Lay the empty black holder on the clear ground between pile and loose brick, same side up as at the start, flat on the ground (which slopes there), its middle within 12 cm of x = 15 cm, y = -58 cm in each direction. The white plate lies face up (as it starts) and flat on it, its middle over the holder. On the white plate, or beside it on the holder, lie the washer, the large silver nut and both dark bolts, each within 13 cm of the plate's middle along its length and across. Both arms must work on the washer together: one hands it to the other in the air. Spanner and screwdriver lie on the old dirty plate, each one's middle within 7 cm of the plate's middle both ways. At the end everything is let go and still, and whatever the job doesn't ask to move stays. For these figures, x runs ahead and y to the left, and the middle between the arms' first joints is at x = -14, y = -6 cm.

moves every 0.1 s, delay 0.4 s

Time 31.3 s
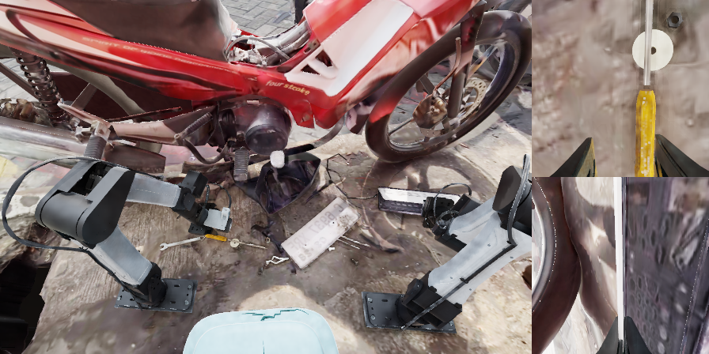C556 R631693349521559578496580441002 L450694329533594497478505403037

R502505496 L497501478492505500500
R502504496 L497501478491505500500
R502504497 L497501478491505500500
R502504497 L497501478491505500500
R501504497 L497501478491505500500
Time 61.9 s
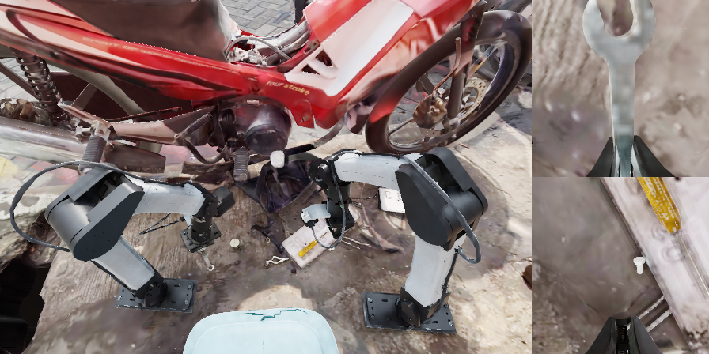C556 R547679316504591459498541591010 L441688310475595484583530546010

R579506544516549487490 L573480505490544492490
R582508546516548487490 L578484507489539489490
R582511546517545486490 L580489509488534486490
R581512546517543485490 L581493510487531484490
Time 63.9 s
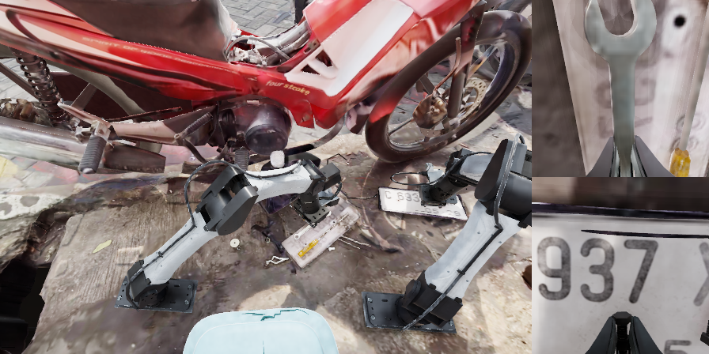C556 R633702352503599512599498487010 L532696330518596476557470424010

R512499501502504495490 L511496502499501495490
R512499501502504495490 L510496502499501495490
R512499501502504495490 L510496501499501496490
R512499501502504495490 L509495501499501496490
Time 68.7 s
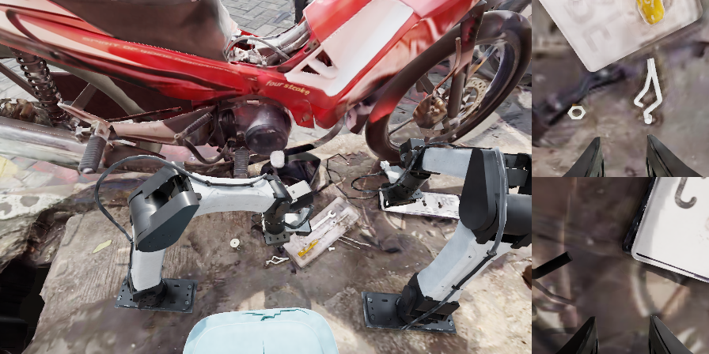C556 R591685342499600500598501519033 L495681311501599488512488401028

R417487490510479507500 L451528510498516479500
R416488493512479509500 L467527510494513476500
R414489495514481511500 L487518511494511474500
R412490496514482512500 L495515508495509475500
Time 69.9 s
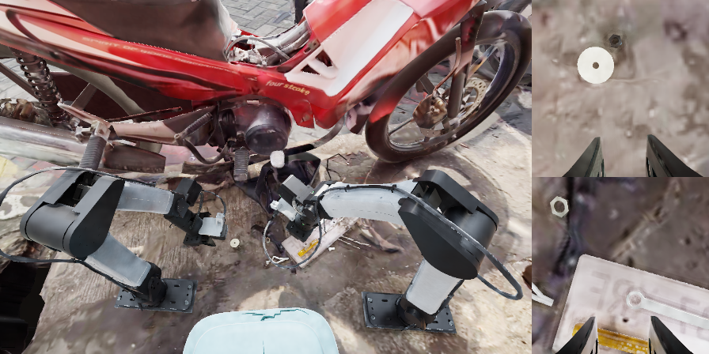C556 R513685321482598508556503583033 L449692317540591486485492402028

R468502512507500509500 L501501490497501498500
R474498513507501508500 L501501490497501498500
R479492513507501508500 L501501490497501498500
R481488513506501507500 L501501490497501498500
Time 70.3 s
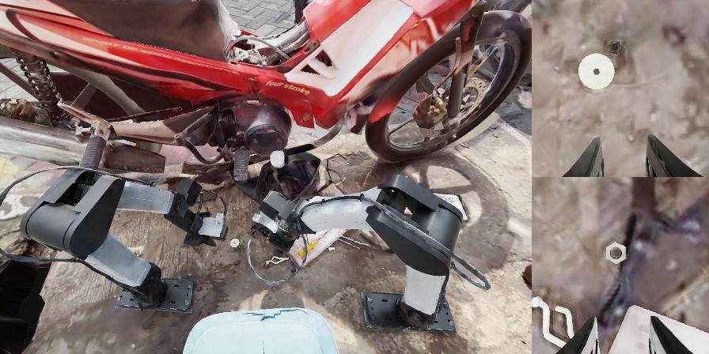C556 R501691318476596510549504587033 L450692317541590486483493402028

R484488511506501506500 L500501491
R486489510505501505500 L500501491
R486489509505501505500 L500501491
R487489509505501505500 L501500491
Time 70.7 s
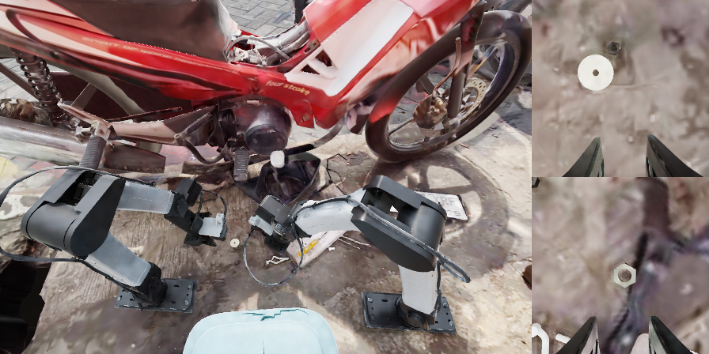C556 R497695318472595511548504587033 L450692317542590486482493402028

R487490509505501504500 L501500491
R488490509504501504500 L500501491
R488490509504501504500 L500501491
R488489508504501504500 L500501491
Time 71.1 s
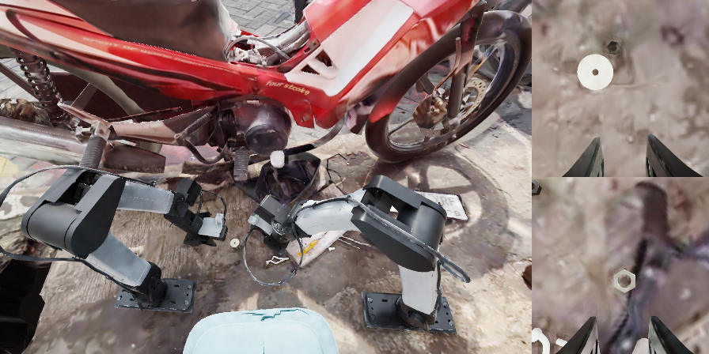C556 R496695319471595512548503587033 L450692317542590486482493402028

R488489509504501504500 L500501491
R488489509504501504500 L500501491
R488489509504501504500 L500501491
R488489509504501504500 L500501493
R488489509504501504500 L500500496
R489490508504501504500 L500499498
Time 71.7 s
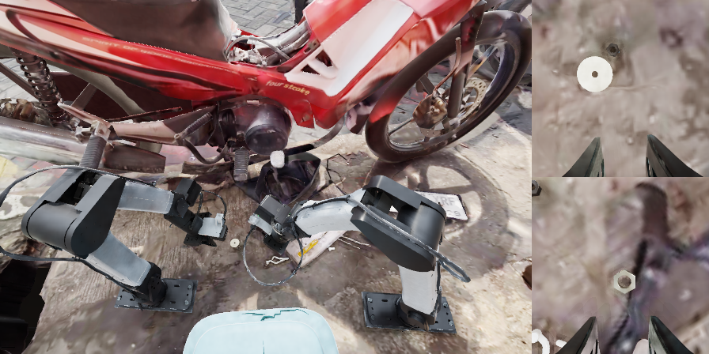C556 R496695319471595512548503587033 L450692317543589485482493402028

R492493506504501503500 L500499498
R495495503503501502500
R496495502
R497496502
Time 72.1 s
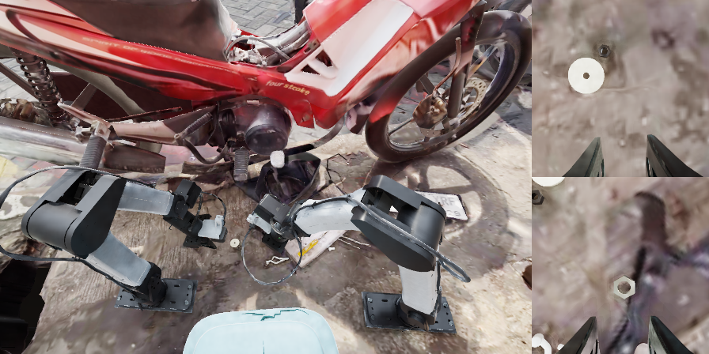C556 R494694319470595513549503587033 L450692315543589484482491402028

R498496503
R498496503
R498496503
R498496503
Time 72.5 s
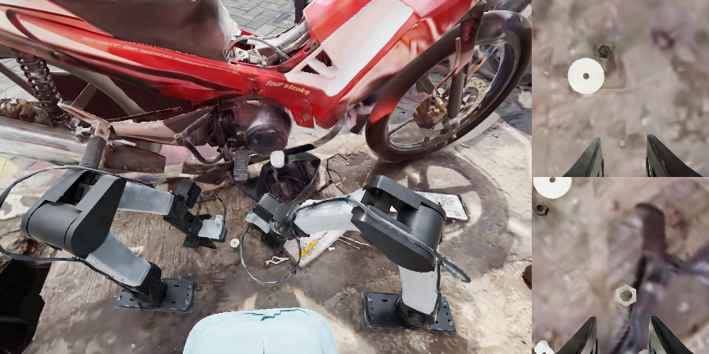C556 R493694320469594514549503587033 L450692315543589484482491402028

R498496503
R498496503
R498496502
R499497501
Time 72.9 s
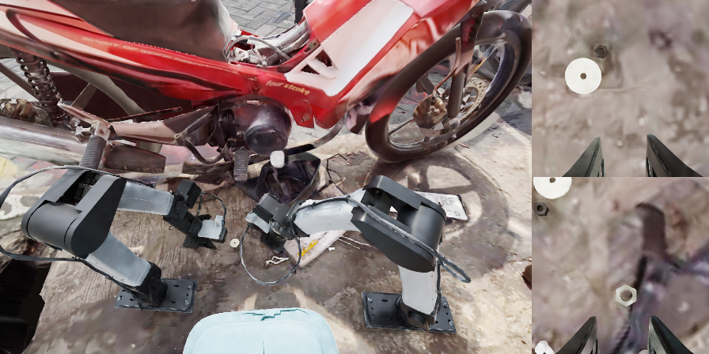C556 R493694320469594514549503587033 L450692315543589483481490402028

R499497501
R499497500
R496504502
R493511504500500501500
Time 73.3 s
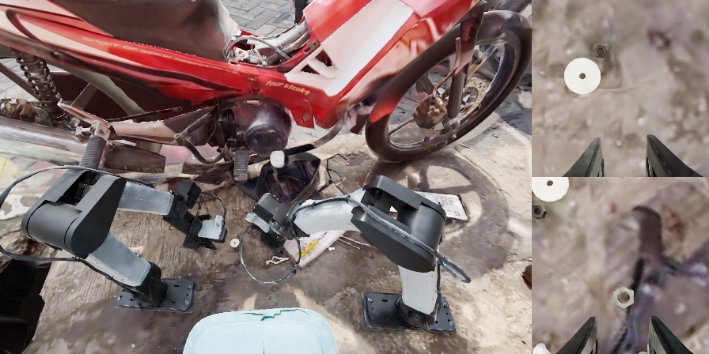C556 R493693320469594515549502587033 L450692315543589483481490402028

R493518504
R494523503
R496521501499500500500
R496517502
R496512502
R496510502
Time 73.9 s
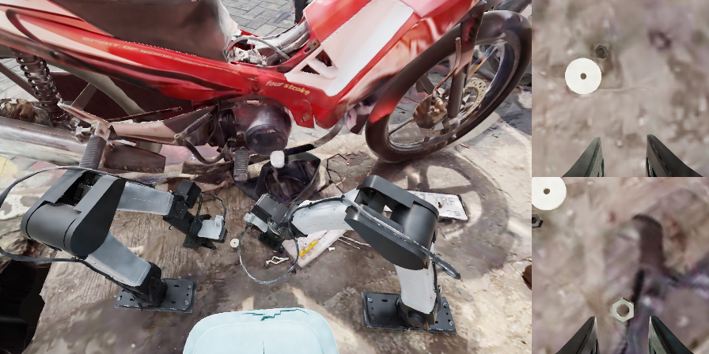C556 R491696321468593516549502587033 L450692315543589483481490402028

R498509501
R499508500
R500508500
R501507499
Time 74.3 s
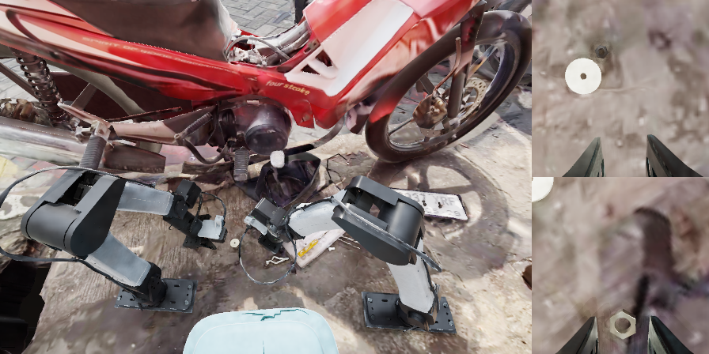C556 R491701322468594515549502587033 L450692315543589483481490402028

R501507499
R502507498
R502506498
R502506498
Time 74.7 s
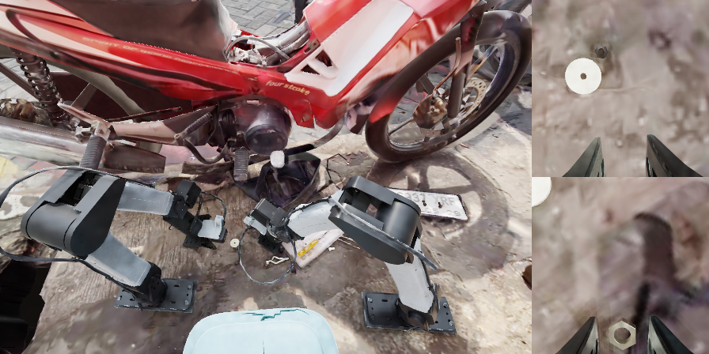C556 R490702322467593516549502587033 L450692315543589483481490402028

R502506498
R502506498
R502506498
R502506498
R502505498
R502505498
R502505498499499499467
R502505498499499499467
R502505497498499499486
R503505497498499499485
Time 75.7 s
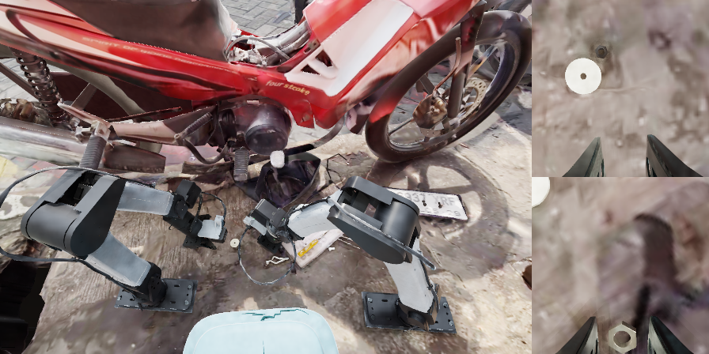C556 R490703322467593516550502587033 L450692315543589483481490402028

R503505497498499499485
R503505497
R502505497
R502505497
R502505497
R502505497
R503505497
R503505497
R503505497
R503505497
R503505497
R503505497
R503505497
R503498497 L500500500500500500523
R502492498 L500500500500500500524
R503477498 L500500500500500500513
R503461498
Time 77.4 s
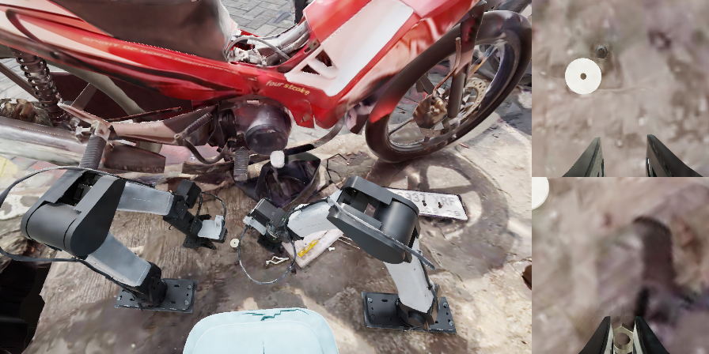C556 R490703323467593517550502587015 L450692315543589483481490402028

R521447505499503499490 L501500501501498503500
R536434513499507499490 L502499502501497506500
R560439520498512497490 L509495507501497505500
R583456519496516492490 L514494513501497505500
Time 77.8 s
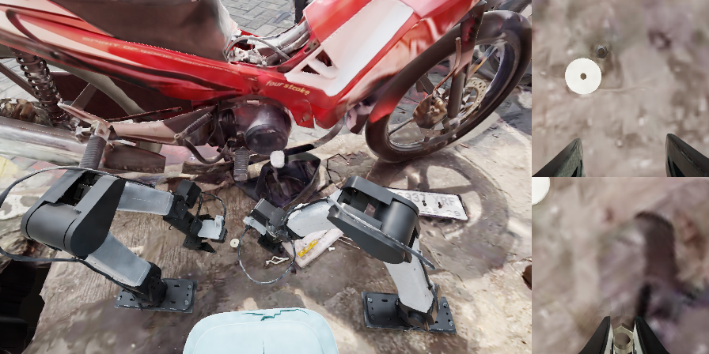C556 R491702322469594515549503587015 L450692315543589483481490402051

R599477510492518488490 L519495518500497502500
R602487504491518487490 L521497520500498501500
R600489502491519488490 L517505514498498500500
R597488503493521490490 L515511509498498500500
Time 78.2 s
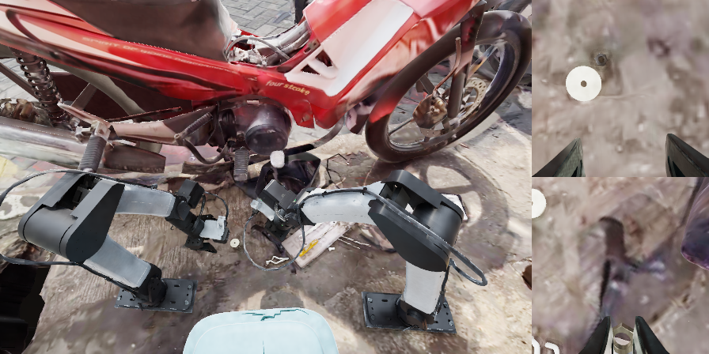C556 R500685328469594518557503582015 L452691315542589484481491402051

R596490503494523490490 L512513506498497500500
R596493502494524490490 L511512506
R595496502495525490490 L509509507
R595498502495525491490 L507507507
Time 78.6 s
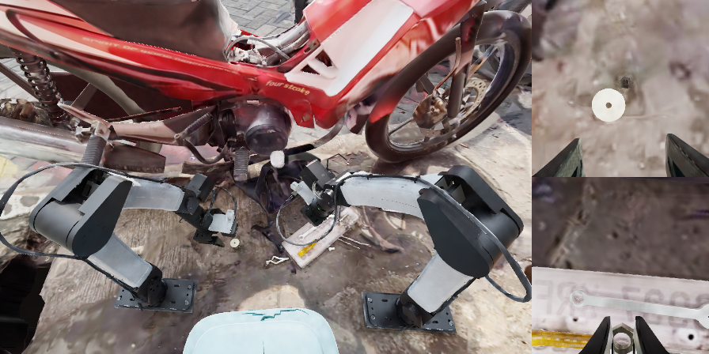C556 R531682334483597515576503565015 L458690319542589484480491402051

R592499503497525492490 L505505506
R590501506499525493490 L504503504
R583505512501522494490 L503503503
R578507518503519495490 L503503502
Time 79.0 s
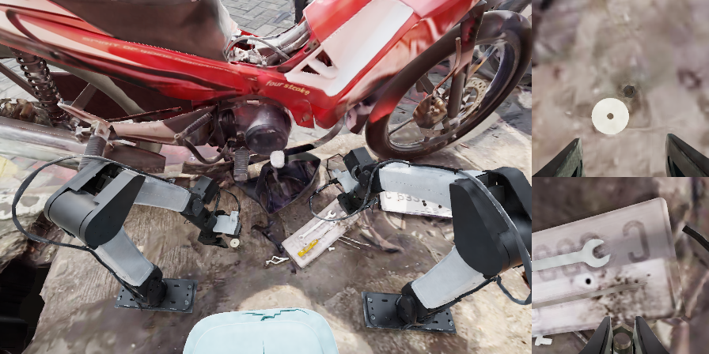C556 R561681338494599512592501539015 L460693319542589483481490402051

R569507527508515496490 L503503502
R564506532511513496490 L502503502
R557508532512509496490 L502503502
R552511531512507496490 L502503502
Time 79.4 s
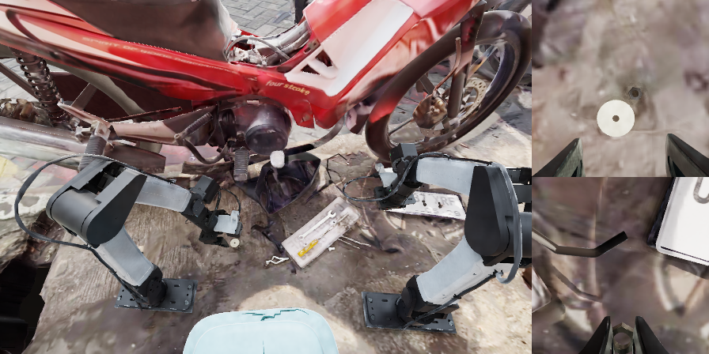C556 R590684341502599510600497508015 L460694319542589484481491402051

R545514527511505496490 L502503502
R539515524511504497490 L502503502
R530516520510502497490 L502503502
R524516517509501498490 L502502502
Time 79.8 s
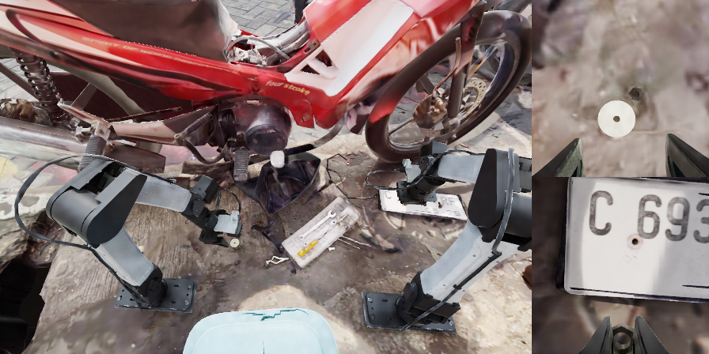C556 R611689348507599516599495491015 L461694320542589484481491402051

R517514513508500498490 L503500503
R512513510507500498490 L502499503
R508508507505499498490 L502499502
R505505503504499498490
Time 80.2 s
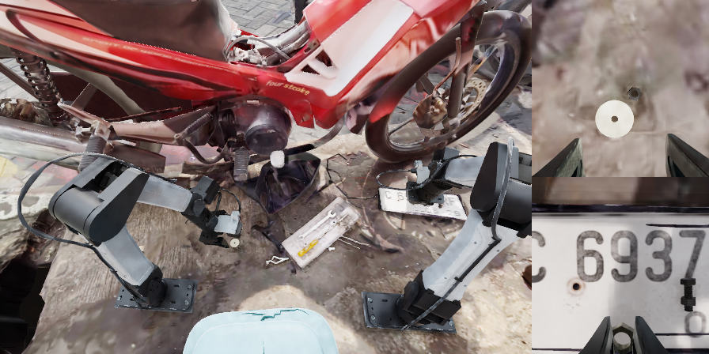C556 R622697353510597521598494484015 L460695319542589483482490402051

R502502500
R501501498
R500501496
R500501495
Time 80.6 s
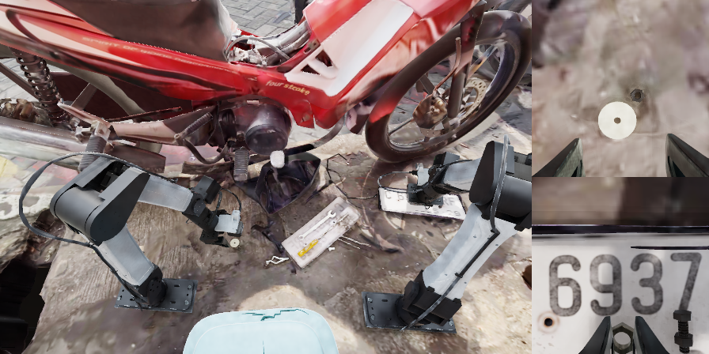C556 R626702355511596526598493483015 L461695320542589483483490402051

R499501494
R499501494
R499501494
R499501494
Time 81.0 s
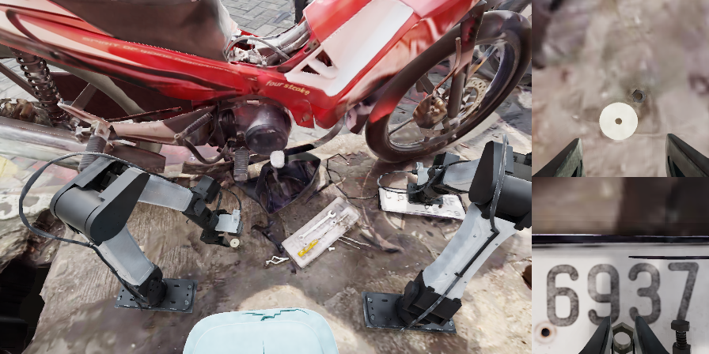C556 R626703356512595528598492483015 L461694320542589484483490402051

R499501494
R499501494
R499501494
R499501494
R499501494499500501514 L502506499
R499501494499500501512 L504512499500501500500
R499501494499500500510 L505514499
R500499496 L505513500
R498491495 L504511502
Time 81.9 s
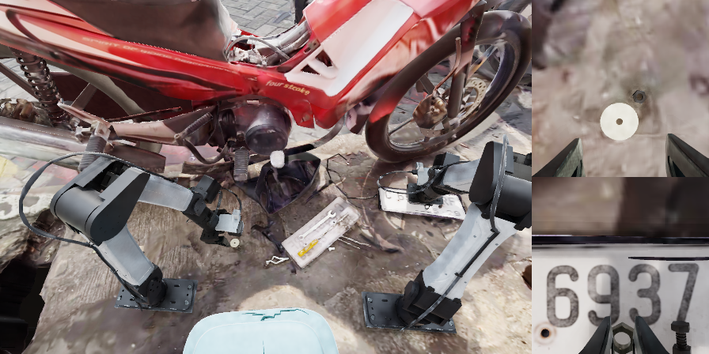C556 R626703357512595529598493483016 L461694320542589484483490402051

R497483494499500501500 L503512501
R485466488501502504500 L502511500
R474449484503503508500 L501509499
R452440479507505515500 L500507498
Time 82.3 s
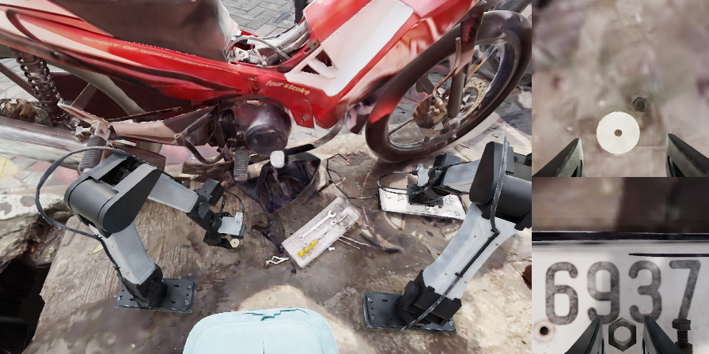C556 R626703356512595528598493483026 L463699319542589482481489402051

R436440477510507520500 L499507498
R417455472509507527500 L498507496
R407467470507506531500 L497507496
R403477474505503533500 L497506495
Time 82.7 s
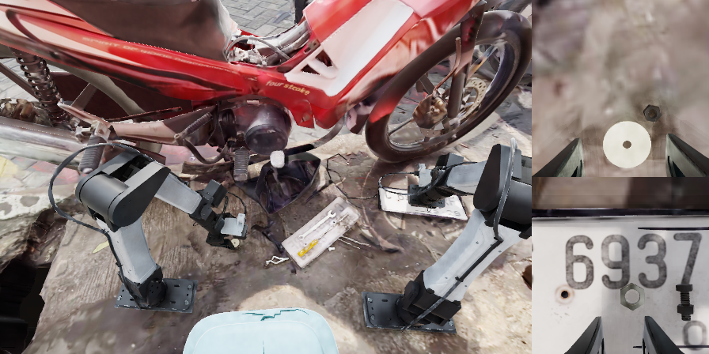C556 R622696352508595529598497482026 L464701320542589483481490402051

R402480479505500533500 L497506495
R402480485504496533500 L497506494
R404479489504494531500 L496506494
R405477492504491530500 L496505494
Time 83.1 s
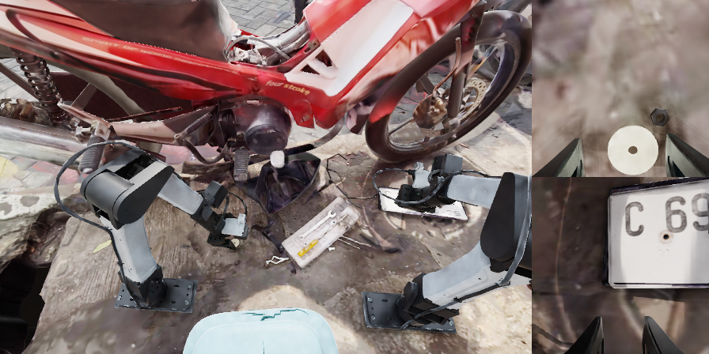C556 R599683344489592538596521479026 L464703321543589484482491402051

R405476492503489530500 L496504494
R407474487501487530500 L495505494
R408473484499486529500 L495505494
R414474478496486528500 L495504494
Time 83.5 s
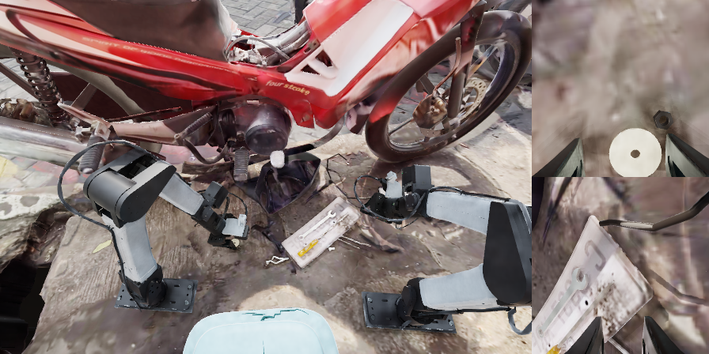C556 R567681336459584536587548487026 L465704321543589484482491402051

R420477474493486526500 L495504494
R431480473492488523500 L495505494
R437481474492489520500 L495505494
R445484478494491517500 L495504494
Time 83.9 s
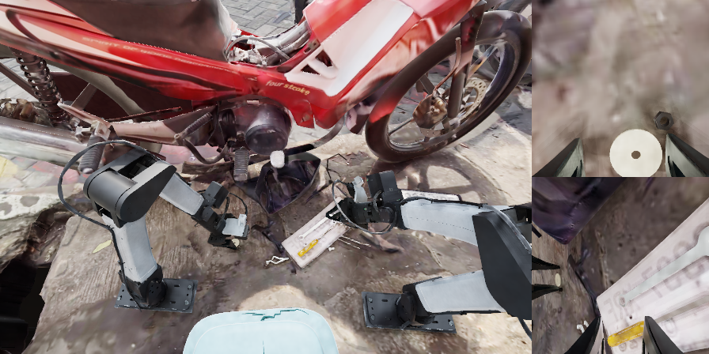C556 R538676330433570525572569500026 L465704321543589484482491402051

R451487481495493514500 L495504494
R459490488497495512500 L495505494
R465492493499497510500 L495505494
R473492499501499508500 L495504494
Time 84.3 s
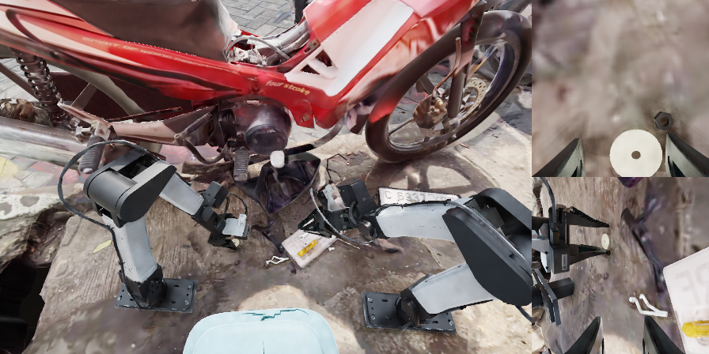C556 R516674320419558507558582502026 L465704321543589484482491402051

R477490503503500507500 L495505494
R484488506504501506500 L495505494
R488487508504501505500 L495504494
R491488509504502504500 L495505494
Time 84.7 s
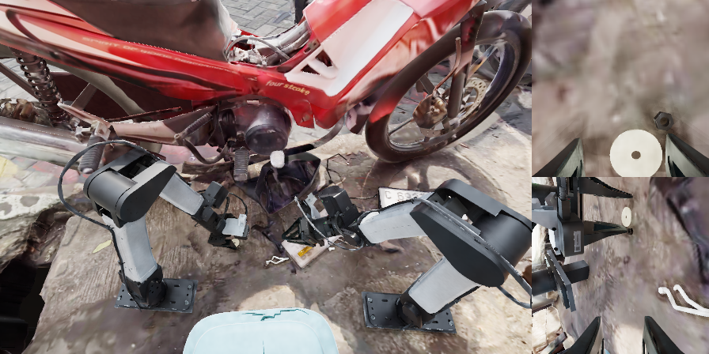C556 R505676313414552498552586499026 L465704321543589484482491402051

R492489508504501503500 L495505494
R493490507504501503500 L495504494
R493490507504501502500 L495504494
R493490507504501502500 L495505493
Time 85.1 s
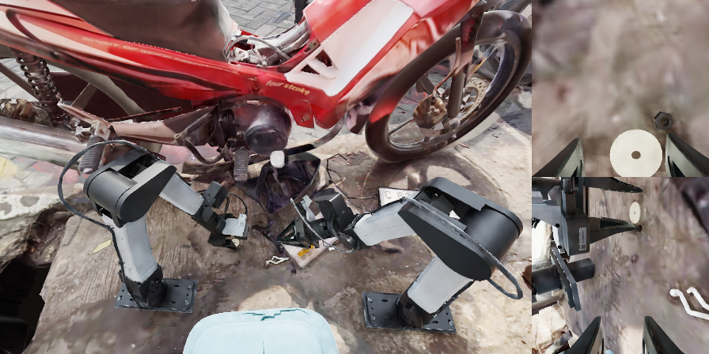C556 R502676312413549497549587499026 L465704321543589484482491402051

R493490507504501502500 L495504494
R493490507504501502500 L495505494
R493490507504501502500 L495505494
R494491506504501502500 L495505494
R496492505503500502500 L495505494
R498493504503500502500 L495505493
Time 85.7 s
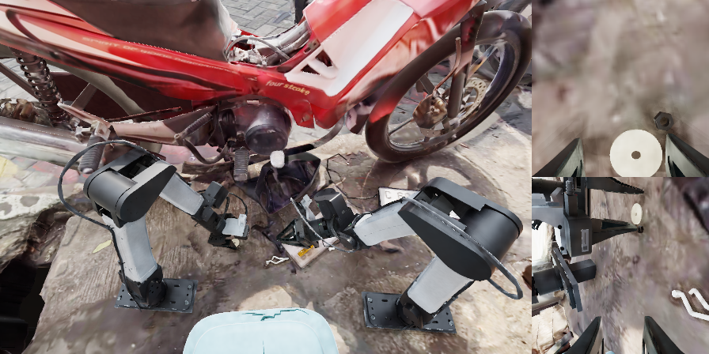C556 R501676313413549497549587499026 L465704321543589484482491402051

R498494503 L495504494
R498494502 L495504494
R499494502 L494505494
R499495502 L494505494
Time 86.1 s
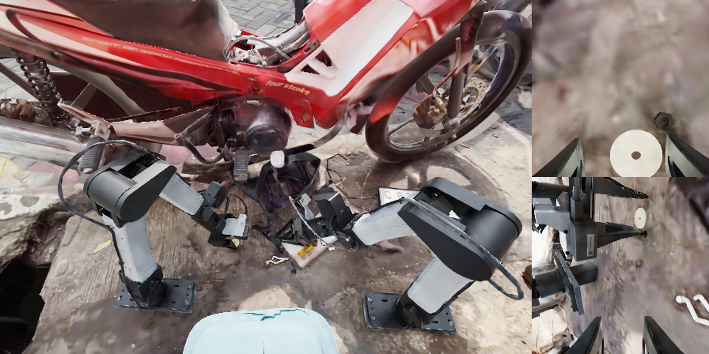C556 R500675314413549498549587500026 L465704321544589484482491402051

R499495502 L494505494
R499495502 L494504494
R499495502 L494504494
R499495502 L494505494
R499495502 L494505494499500503500
R499496501 L494505494
R499496501 L494504494
R499496501 L494505494
R500497501 L494505494
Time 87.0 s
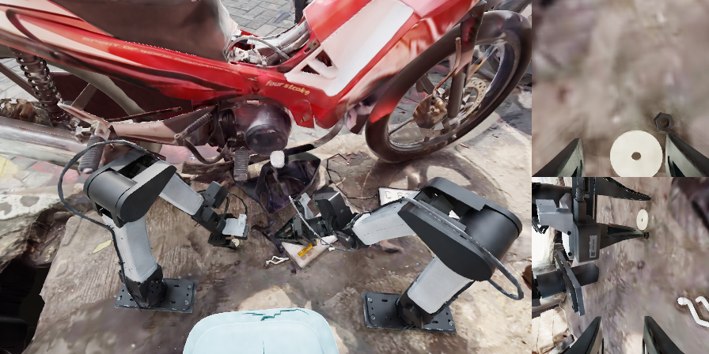C556 R500675314412548499548588500026 L465704321544588484482492402051

R500497501 L494504494
R500497501 L494505494499500503460
R500497501 L494504494499500503460
R500497501 L495504496500500503466
R500497501 L494504497501500503471
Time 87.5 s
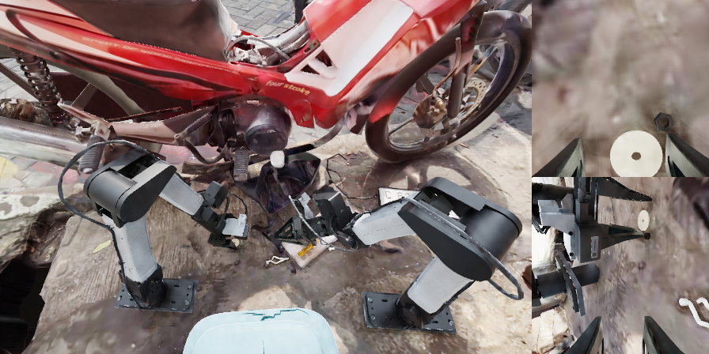C556 R500674314412548499548588501026 L465704321544588484482491402051

R500497501 L495504497501500503471
L494504497501500503471
L494504497501500503490
L494504497501500503490
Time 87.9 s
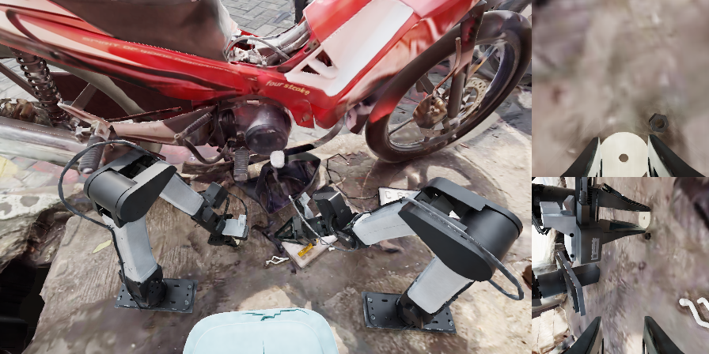C556 R500674314412548499548588501026 L465704320544588483482490402029

L495504497501500503490
L494504497501500503490
L494504497501500503490
L495504497501501503490
L495504497501501503490
L494504497501501503490
L494501497501501503490
L493497498501501503490
L494487499501500502490
L494477500502500501490
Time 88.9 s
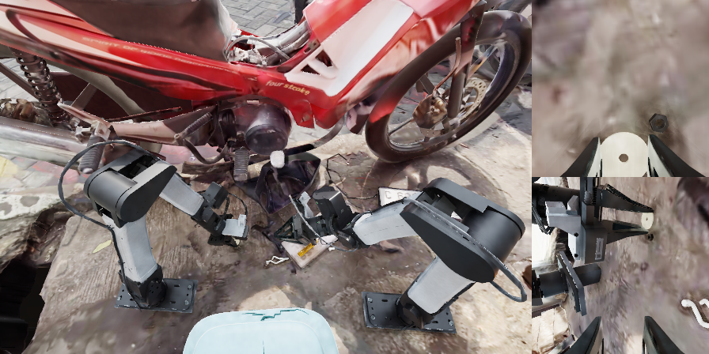C556 R500673314412547499547588502026 L465704320544588483482490402030

L505466499504500496490
L515461495506500492490
L526466487505498488490
L534472481503496485490
L534474486501488483490
L532471494500481481490
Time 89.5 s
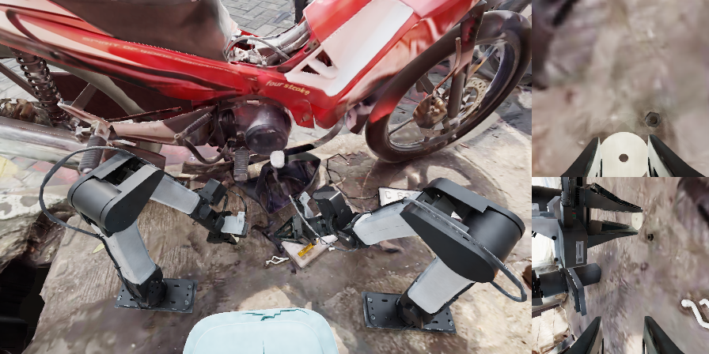C556 R500673314412547499547588502026 L466697321546588486482494402030

L532467501500481480490
L533465503500483479490
L533467505500488482490
L531470504500491485490
